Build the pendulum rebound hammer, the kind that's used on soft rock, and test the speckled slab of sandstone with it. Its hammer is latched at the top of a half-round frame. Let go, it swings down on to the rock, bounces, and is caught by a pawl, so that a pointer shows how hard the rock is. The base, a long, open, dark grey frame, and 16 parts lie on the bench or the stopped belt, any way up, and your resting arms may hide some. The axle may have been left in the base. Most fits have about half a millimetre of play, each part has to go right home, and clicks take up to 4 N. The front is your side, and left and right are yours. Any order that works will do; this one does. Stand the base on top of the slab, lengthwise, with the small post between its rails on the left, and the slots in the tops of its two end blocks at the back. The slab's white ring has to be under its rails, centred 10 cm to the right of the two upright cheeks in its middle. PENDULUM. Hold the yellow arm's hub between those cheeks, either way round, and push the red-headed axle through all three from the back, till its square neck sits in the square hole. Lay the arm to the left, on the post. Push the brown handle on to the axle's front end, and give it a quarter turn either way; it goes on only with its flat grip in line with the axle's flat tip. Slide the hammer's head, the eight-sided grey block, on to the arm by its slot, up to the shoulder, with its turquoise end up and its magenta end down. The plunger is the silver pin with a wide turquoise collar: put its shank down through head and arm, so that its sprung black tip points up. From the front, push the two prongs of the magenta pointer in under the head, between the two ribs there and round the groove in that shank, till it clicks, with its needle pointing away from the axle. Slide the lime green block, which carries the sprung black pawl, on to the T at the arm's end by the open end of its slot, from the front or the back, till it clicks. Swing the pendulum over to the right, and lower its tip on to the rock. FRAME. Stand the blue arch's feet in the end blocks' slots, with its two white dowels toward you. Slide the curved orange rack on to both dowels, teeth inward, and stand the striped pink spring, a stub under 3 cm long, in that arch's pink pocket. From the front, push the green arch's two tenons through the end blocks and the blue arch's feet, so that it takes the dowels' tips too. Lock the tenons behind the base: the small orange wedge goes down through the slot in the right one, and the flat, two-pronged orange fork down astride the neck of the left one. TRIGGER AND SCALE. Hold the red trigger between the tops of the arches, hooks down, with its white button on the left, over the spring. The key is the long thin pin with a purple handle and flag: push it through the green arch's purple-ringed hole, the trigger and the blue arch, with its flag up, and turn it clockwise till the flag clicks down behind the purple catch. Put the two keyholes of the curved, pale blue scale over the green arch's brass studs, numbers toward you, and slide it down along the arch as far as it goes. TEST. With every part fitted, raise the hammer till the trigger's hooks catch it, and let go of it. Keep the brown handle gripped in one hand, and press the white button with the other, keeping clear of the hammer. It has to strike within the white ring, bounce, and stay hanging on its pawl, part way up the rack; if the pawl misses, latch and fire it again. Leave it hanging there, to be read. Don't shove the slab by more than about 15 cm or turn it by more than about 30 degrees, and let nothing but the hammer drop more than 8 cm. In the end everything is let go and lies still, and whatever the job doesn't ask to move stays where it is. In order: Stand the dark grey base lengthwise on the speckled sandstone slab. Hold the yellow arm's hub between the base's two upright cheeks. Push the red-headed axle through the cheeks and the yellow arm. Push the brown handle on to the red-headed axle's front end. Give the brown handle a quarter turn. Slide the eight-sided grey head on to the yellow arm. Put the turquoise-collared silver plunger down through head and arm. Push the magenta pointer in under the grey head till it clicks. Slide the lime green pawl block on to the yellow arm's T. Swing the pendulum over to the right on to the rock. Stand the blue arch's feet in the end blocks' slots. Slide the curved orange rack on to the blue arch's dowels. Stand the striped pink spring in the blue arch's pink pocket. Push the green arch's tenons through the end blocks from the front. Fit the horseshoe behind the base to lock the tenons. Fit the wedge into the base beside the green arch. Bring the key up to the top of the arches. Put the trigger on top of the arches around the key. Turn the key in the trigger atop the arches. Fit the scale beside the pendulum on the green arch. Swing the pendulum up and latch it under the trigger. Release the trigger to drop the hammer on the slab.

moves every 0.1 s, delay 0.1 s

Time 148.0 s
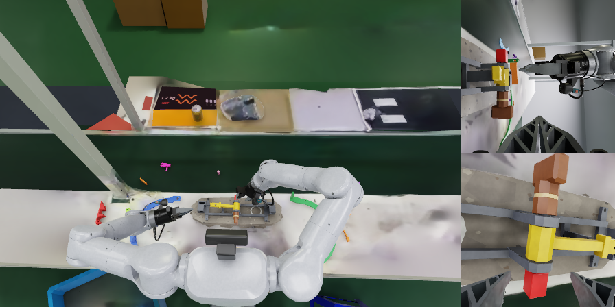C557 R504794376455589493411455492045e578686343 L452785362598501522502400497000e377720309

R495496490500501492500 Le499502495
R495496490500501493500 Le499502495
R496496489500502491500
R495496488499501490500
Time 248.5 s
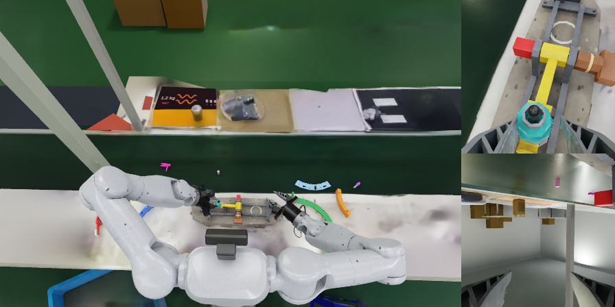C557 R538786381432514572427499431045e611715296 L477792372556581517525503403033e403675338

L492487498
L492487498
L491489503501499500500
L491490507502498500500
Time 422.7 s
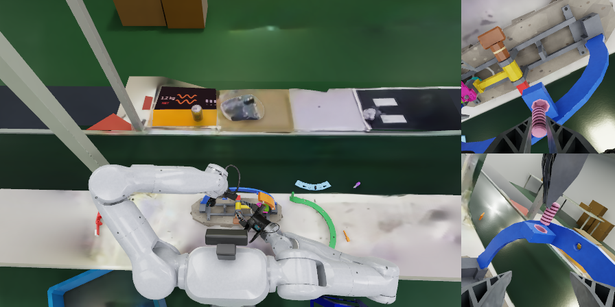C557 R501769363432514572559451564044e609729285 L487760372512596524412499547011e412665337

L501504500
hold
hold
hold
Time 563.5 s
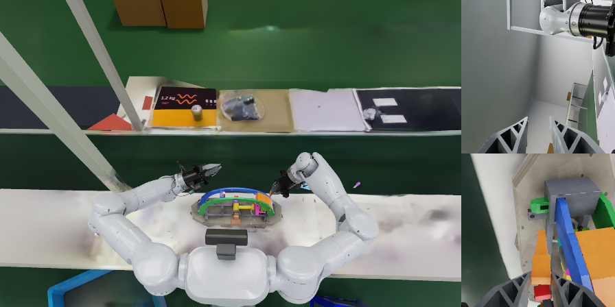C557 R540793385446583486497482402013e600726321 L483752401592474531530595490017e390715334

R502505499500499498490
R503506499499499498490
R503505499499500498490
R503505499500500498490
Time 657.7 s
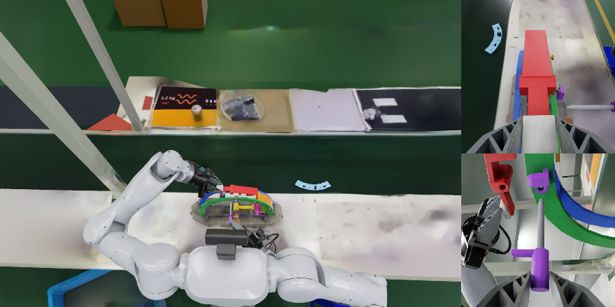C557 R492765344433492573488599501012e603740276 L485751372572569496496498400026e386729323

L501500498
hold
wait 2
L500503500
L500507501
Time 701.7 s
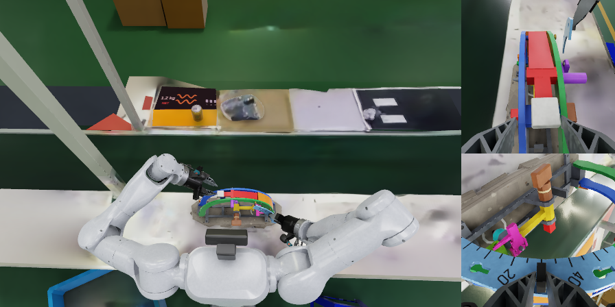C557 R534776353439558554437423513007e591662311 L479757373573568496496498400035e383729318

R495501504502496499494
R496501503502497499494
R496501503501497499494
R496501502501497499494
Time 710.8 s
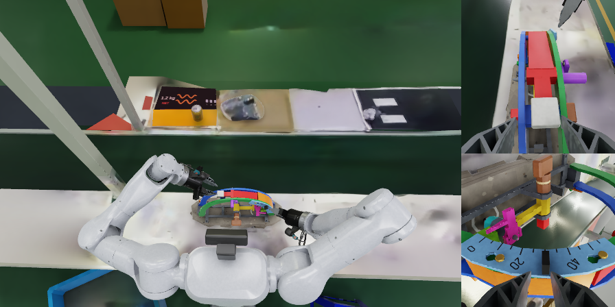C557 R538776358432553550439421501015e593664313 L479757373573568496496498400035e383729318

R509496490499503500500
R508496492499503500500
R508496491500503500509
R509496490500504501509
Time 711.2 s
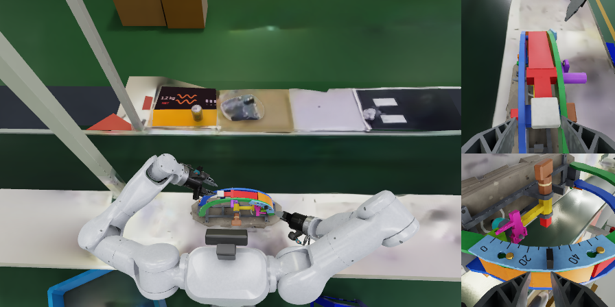C557 R541774354434553553440420505017e592662310 L479757373573568496496498400035e383729318

R509496489499505501506
R509496490499505501500
R509496490499504501500
R509497489499504501500
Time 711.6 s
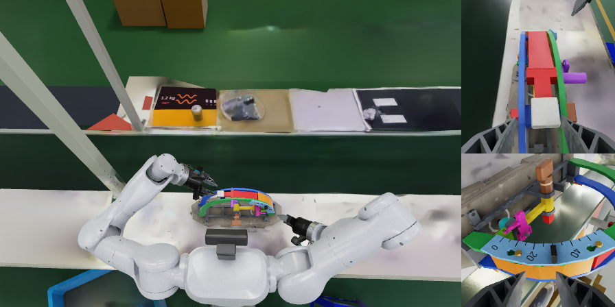C557 R545773350436553556442419510023e592661308 L479757373573568496496498400035e383729318

R509497489500504501500
R508497491500504501500
R508498491499505501500
R508499489499506501500
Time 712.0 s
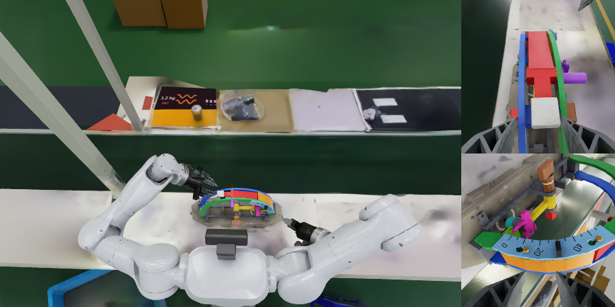C557 R548772346439552560444418514023e592660307 L479757373573568496496498400035e383729318

R508499488499506502500
R507499488499506502500
R507500488499506502500
R507500488499506502500
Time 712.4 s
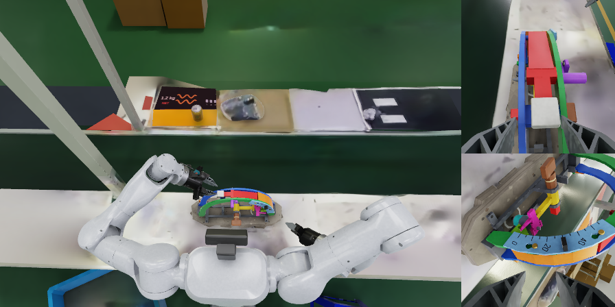C557 R552772341443552564447417520023e593661306 L479757373573568496496498400035e383729318

R501505492499507502500
R494509496499508503500
R490511496499508504500
R490512495499507504500
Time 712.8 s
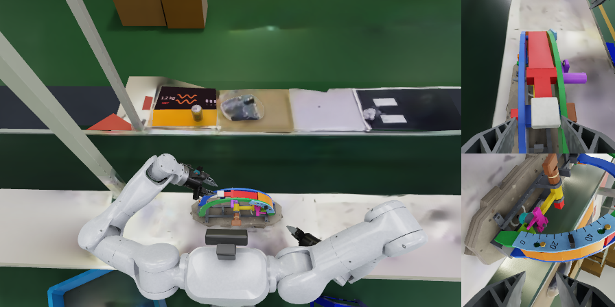C557 R551775339448551569452416526023e597665304 L479757373573568496496498400035e383729318

R491511496499507504500
R490510499499506504500
R489510501499505503500
R488510503500505503500
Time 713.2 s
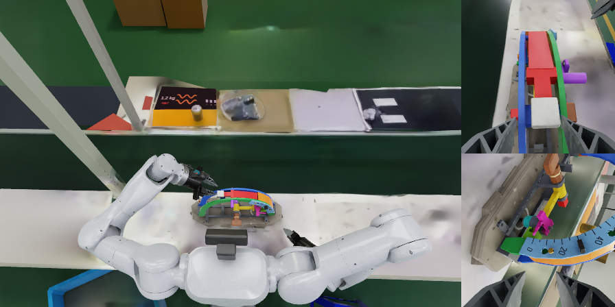C557 R548779338452550572457415531023e603673302 L479757373573568496496498400035e383729318

R487509503500505503500
R487509503500504503500
R487509503500504503500
R488509504500505503500
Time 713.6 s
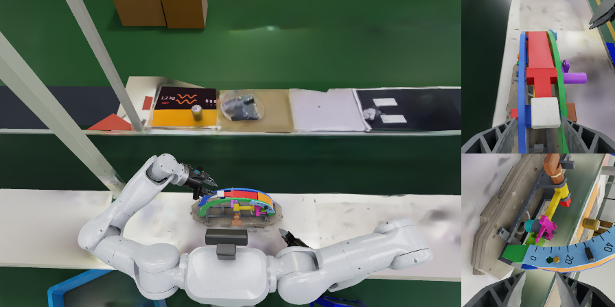C557 R544784339456549575462414533023e607682299 L479757373573568496496498400035e383729318

R490508503500504503500
R489506505500504503500
R489507507500504502500
R488506508501504503500
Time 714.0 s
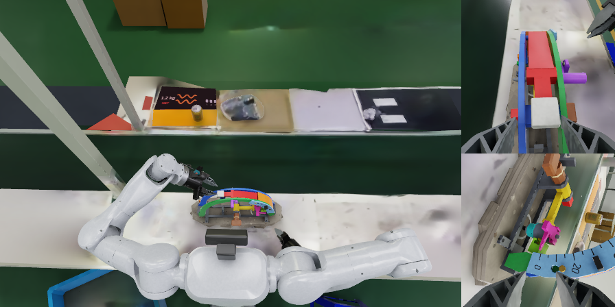C557 R540787341459548577466413536023e611691294 L479757373573568496496498400035e383729318

R488506508501505503500
R489506508500505503500
R488506509500505503500
R489506509501505503500
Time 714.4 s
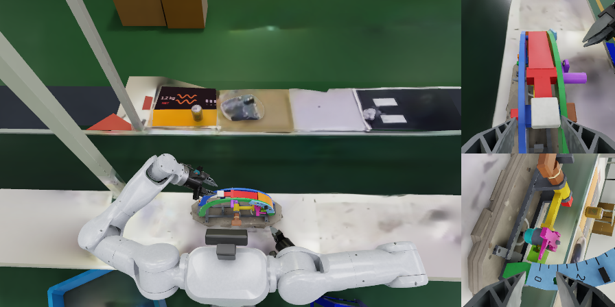C557 R535790343462547580471412538023e613701289 L479757373573568496496498400035e383729318

R491505508501504503500
R491505508501504503500
R490504510501505502500
R490503512501505503500
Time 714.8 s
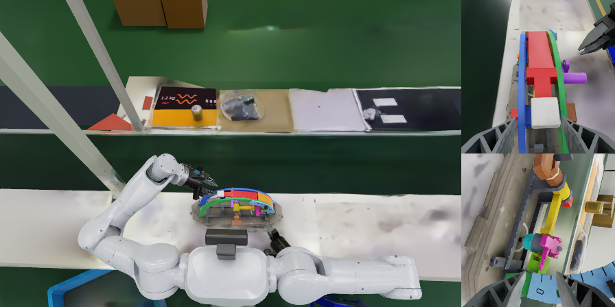C557 R531793346465546582475411539023e612712282 L479757373573568496496498400035e383729318

R490503513501505503500
R490504512501505503500
R489503512501505503500
R489503512501505503500
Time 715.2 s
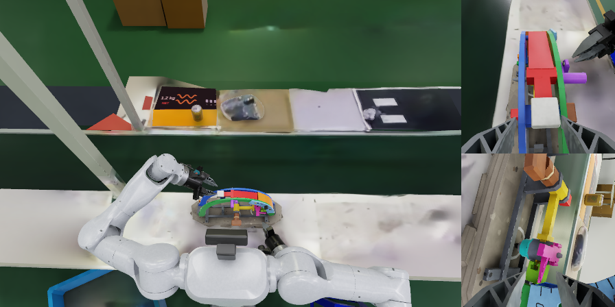C557 R527794350469544584481410540023e610722276 L479757373573568496496498400035e383729318

R491502510501504503500
R491503510501504503500e489524485
R491504511501504502500e487526484
R491505511500505503500
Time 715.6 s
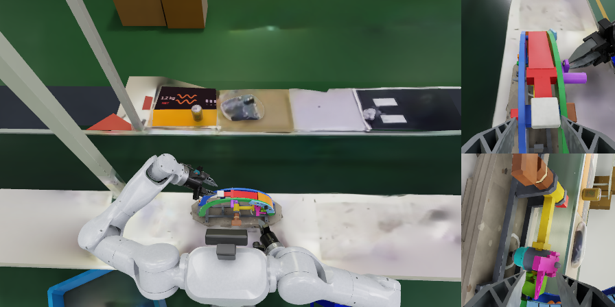C557 R524796354472542586485409540023e606732272 L479757373573568496496498400035e383729318

R491504511500504503500
R491503511501504503500
R492503510501504502500e485522490
R492503509501504502500e485520489
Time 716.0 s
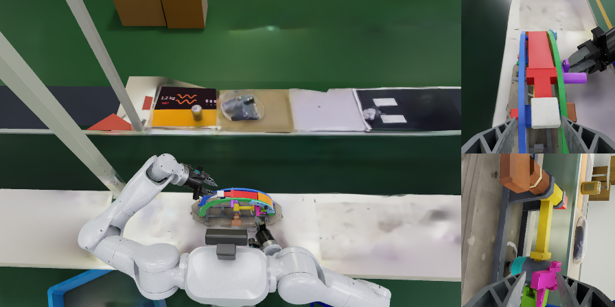C557 R520798358475541588490409540023e601741269 L479757373573568496496498400035e383729318

R494503508501503503500
R494503507500503502500
R496502506
R495501506501502501500
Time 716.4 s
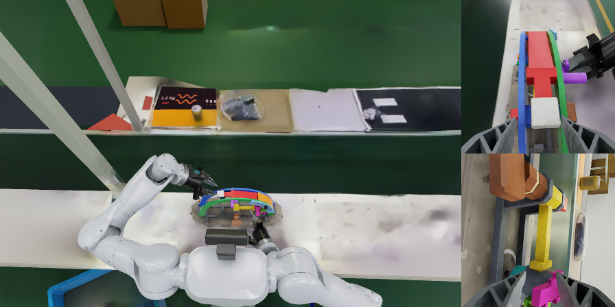C557 R518799360477541589494409540023e597747266 L479757373573568496496498400035e383729318

R497502506e489510491
R497502505500501501500e488510489
R498502504500502502500
R497502504
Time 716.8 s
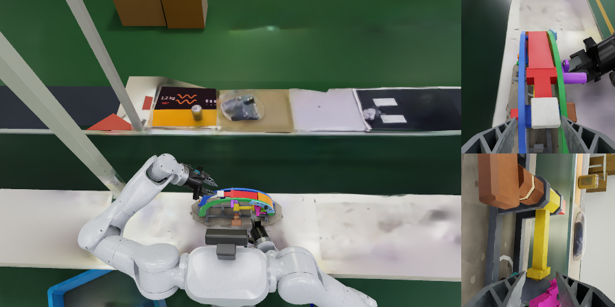C557 R516800362478540589496408540023e593750264 L479757373573568496496498400035e383729318

R497502504500502501500
R497501505
R497501505
R498501505501501501500e490507493
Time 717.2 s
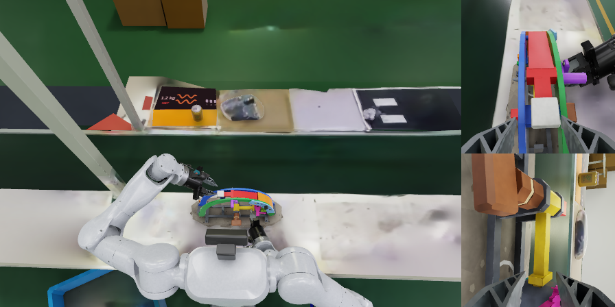C557 R515801363479540589497408540023e591753263 L479757373573568496496498400035e383729318

R497501504e488508491
R498503503500502501500
R498502504
R498502505500502501500
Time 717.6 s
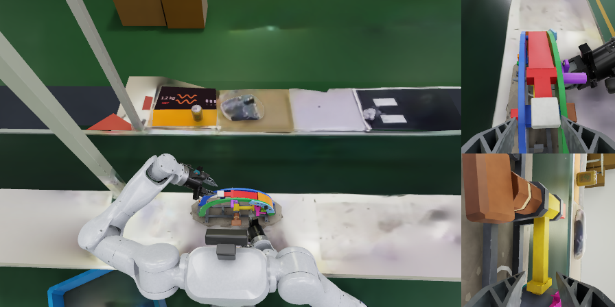C557 R514801364480539590499408540023e588755262 L479757373573568496496498400035e383729318

R498501504
R499500502
hold
hold
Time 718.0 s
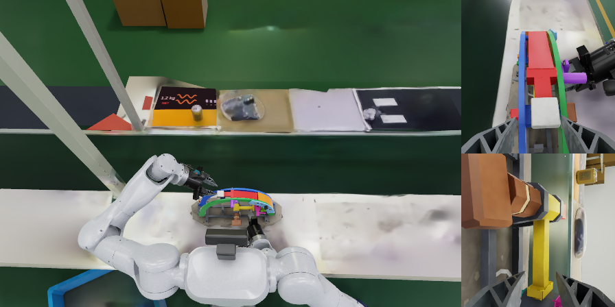C557 R514802365481539590500408540023e586756262 L479757373573568496496498400035e383729318

hold
R500501504
R499503508
R498504509
R498503508
R498503507
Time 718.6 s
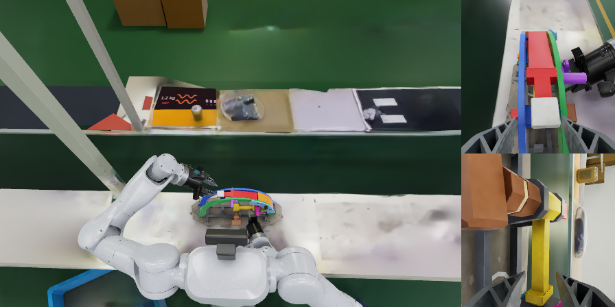C557 R513803368481539590500408539023e585758263 L479757373573568496496498400035e383729318

R498503507e493506499
R498503506e492505498
R500502506
R500502505
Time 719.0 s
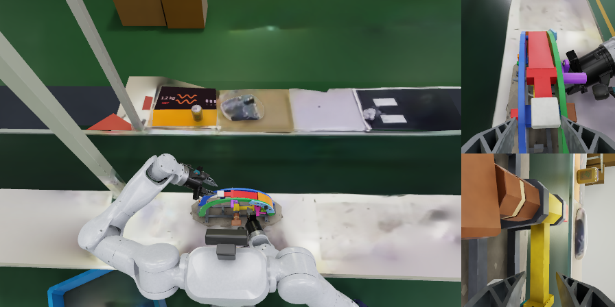C557 R512804370481539590500408540023e583760263 L479757373573568496496498400035e383729318

R500501506
R500501505
R500501504
R500502505
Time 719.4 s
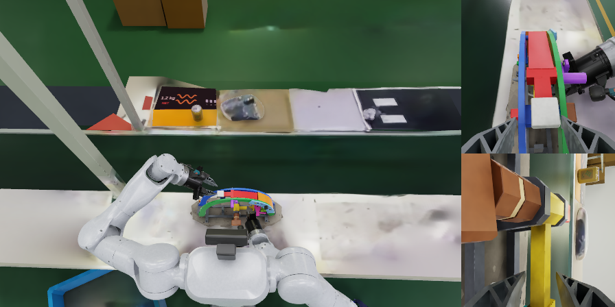C557 R512804372481539590500408539023e582761264 L479757373573568496496498400035e383729318

R499502505
R499502506
R499502506
R499502505
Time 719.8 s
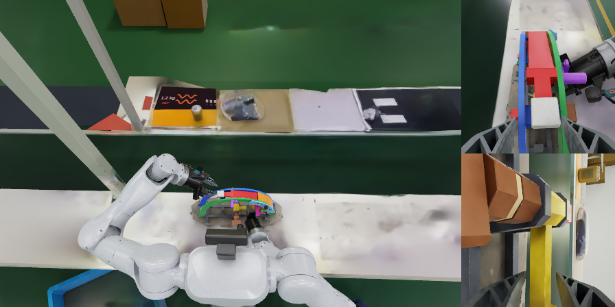C557 R512805374481539590500408539023e581762265 L479757373573568496496498400035e383729318

R499502505
R499501504
R499500502
hold
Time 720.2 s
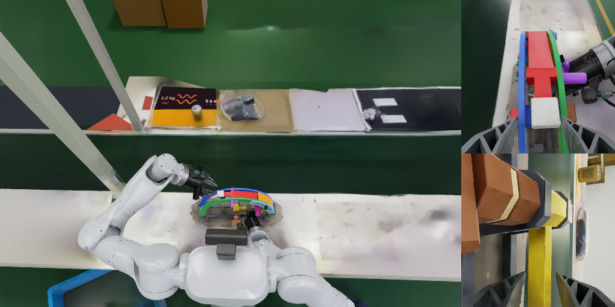C557 R512806375481539590500408539023e580762266 L479757373573568496496498400035e383729318

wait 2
R500499500502499497496
R500498500504498494500
R500496501507497490500
R500493501510497488500
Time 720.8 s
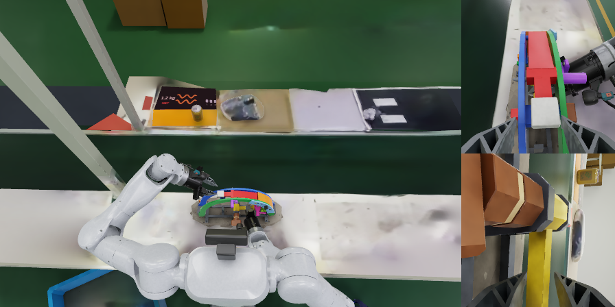C557 R511805375482535592491406534020e581762267 L479757373573568496496498400035e383729318

R500492502510496487500
R500491502510496487500
R500490502509496488500
R499490501509497488500e499500498
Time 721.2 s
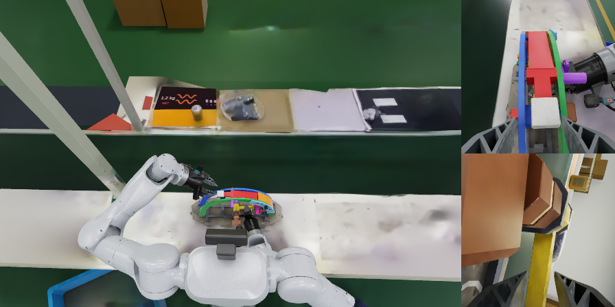C557 R511803375482527595473406522020e582762269 L479757373573568496496498400035e383729318

R499489501510496486500e498501497
R499490500510496487500
R498490500510496487495
R498491500509495487495
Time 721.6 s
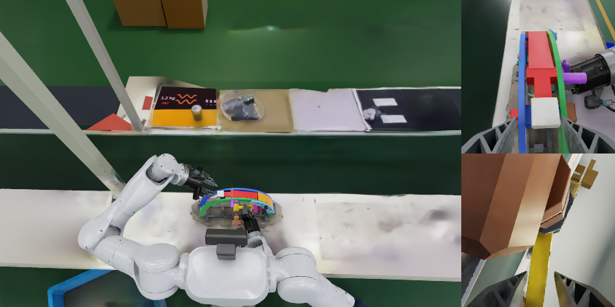C557 R510800375481518597454412507019e582762269 L479757373573568496496498400035e383729318

R497491501509495487500
R497491502509495487500e500499498
R496491502508495487500e499500497
R496492502506495487500
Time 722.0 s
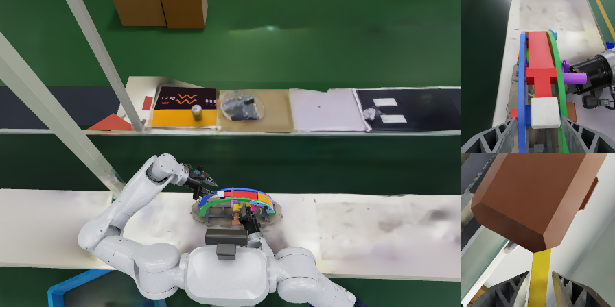C557 R509798375476511597437422493017e583762270 L479757373573568496496498400035e383729318

R495492502505496486500
R494491502505496486500
R493490502505496486500
R492490502505495485500
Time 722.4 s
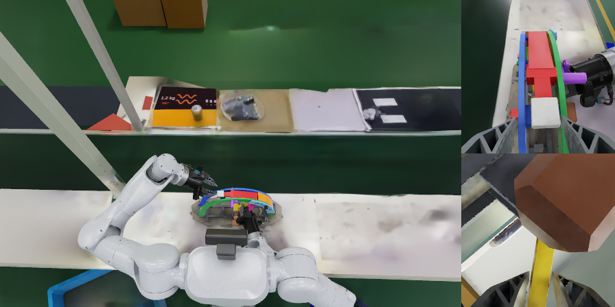C557 R507796375474511596423438486017e583762271 L479757373573568496496498400035e383729318

R492491502505495487500
R493492501504496489500
R495493501504497490500
R494493501504497491500
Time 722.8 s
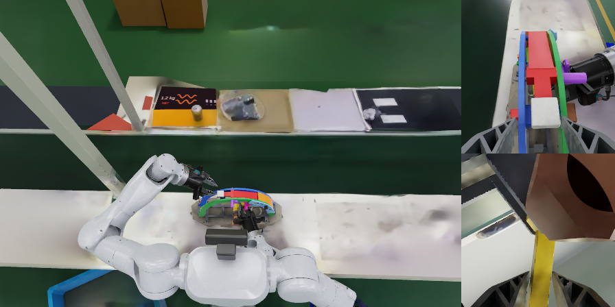C557 R505795376471511595414454479017e584762272 L479757373573568496496498400035e383729318

R494494501503497491500
R495495501503497492500
R495495500503497491500
R495495500503497490500
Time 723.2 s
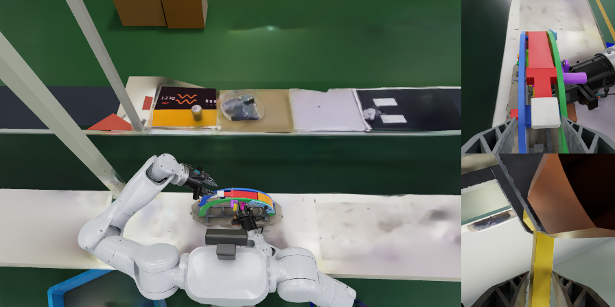C557 R503794376469512594409467474016e584762273 L479757373573568496496498400035e383729318

R493494499503497491500
R493494499503497495500e498501498
R493494499503497495500
R492494499503496493500
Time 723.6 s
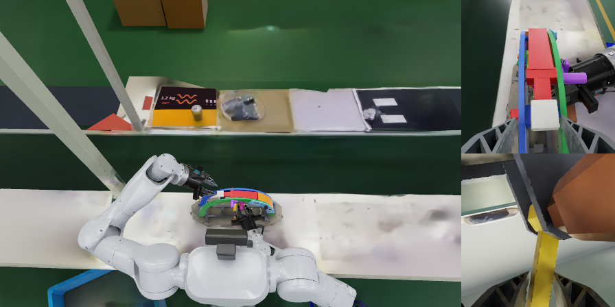C557 R503794376468513594407479471016e584762274 L479757373573568496496498400035e383729318

R492494499503497495500
R492494499502497496500
R494494500502498498500
R494493500
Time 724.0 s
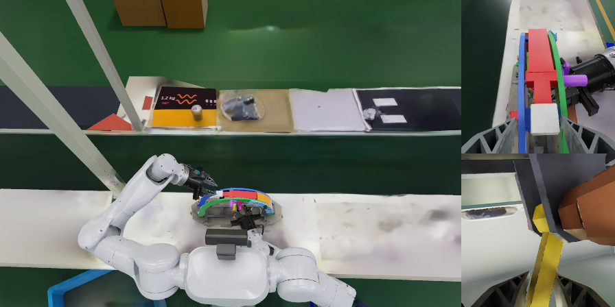C557 R502794376467515593406486469016e584762274 L479757373573568496496498400035e383729318

R495494499
R495494499
R496494500
R496494500
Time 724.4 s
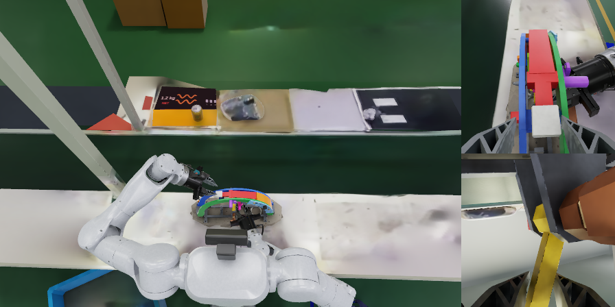C557 R501794375466514593406486468016e584762274 L479757373573568496496498400035e383729318

R498494501
R499495501
R500496501
R501498501
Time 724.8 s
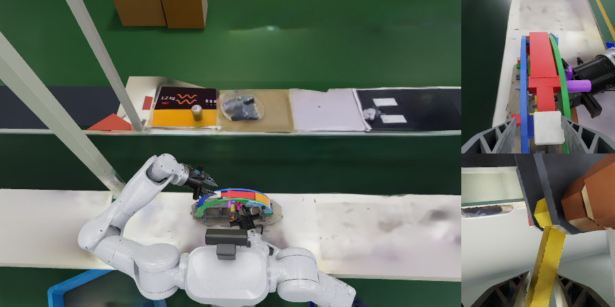C557 R500793375465513593407486467017e584762274 L479757373573568496496498400035e383729318

hold
hold
hold
hold
L486505500500500500533
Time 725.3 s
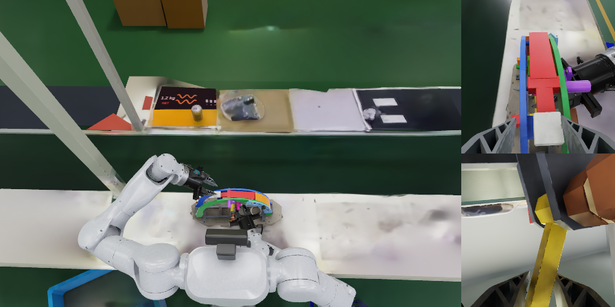C557 R500792375465513593407486467017e584762274 L479757373573568496496498400035e382728317

L472511499500499500533
L473511500499498500520
L475514499
L472518498500498500500
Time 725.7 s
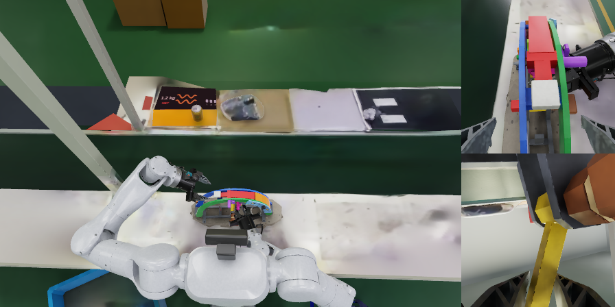C557 R500792375465513593407486467017e584762274 L470761372574567497496499400067e379725311

L470521498
L472524498
L474527498500498500500
L476527497
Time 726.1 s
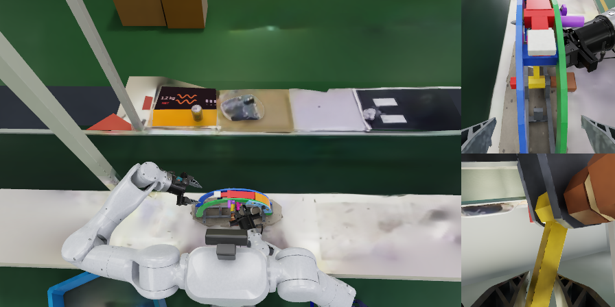C557 R500792375465513593407486467017e584762274 L459770372574567499499500400067e376722305

L481528496
L487525498499498500500
L491522498
L492518498
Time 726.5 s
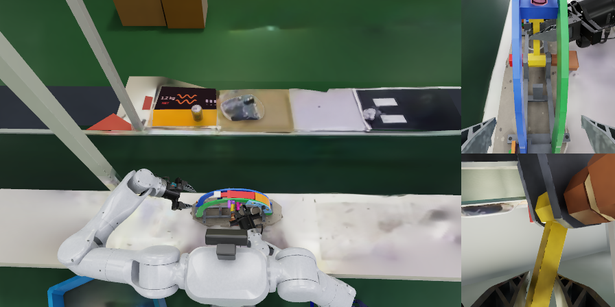C557 R500792375465513593407486467017e584762274 L453779371574567500500499400067e375721302

L495511499
L498509499
L500510500
L501511499
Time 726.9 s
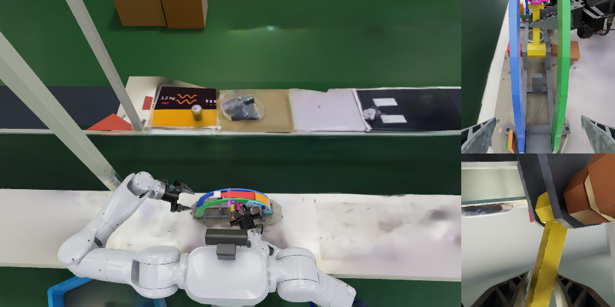C557 R500792375465513593407486467017e584762274 L452784371574567500501499400067e375721302

L501509499
L500508499
L500508500500499499500
L500508500
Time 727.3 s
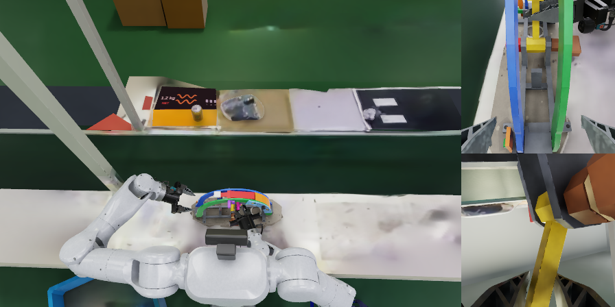C557 R500792375465513593407486467017e584762274 L452787371574567500501499400067e376723302

L500506499
L501503500
hold
hold
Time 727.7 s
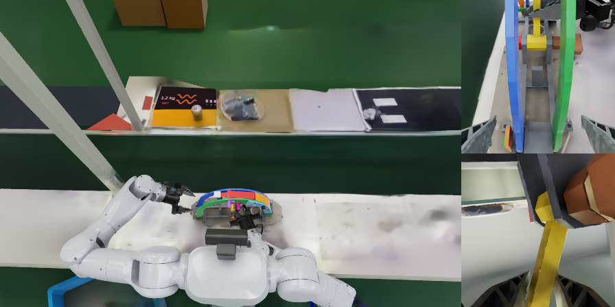C557 R500792375465513593407486467017e584762274 L452788371575567500501499400067e376723302

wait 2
L505505500
L510510499
L508507499
L508506498
